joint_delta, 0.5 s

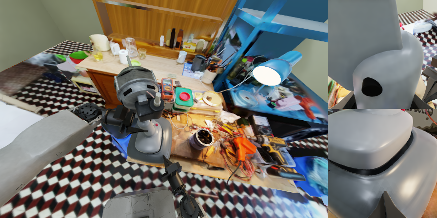R joints 32 -12 9 93 -1 14 6, 366 -163 63, 90 31 -30, 34 -94 4, 0. L joints 20 24 -43 -81 17 -16 67, 472 -83 263, -23 -96 -16, -95 26 -20, 48. Torso joints -275. Base. Camera 304 -98 615, 56 -15 -81, -12 -99 10

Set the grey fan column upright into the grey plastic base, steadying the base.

R502502501495501481497500 L500495497518497482501457 B500500500
